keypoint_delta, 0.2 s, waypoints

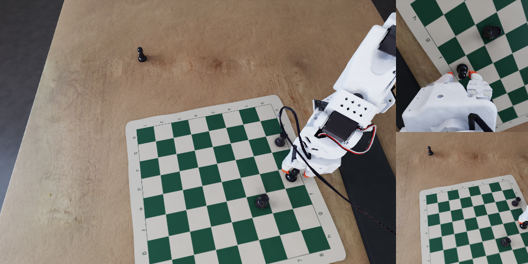R 168 456 169, 0 100 -1, -95 0 30, 27. Camera 493, -2 88 48, 100 3 0

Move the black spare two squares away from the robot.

R495501501481499508520499495
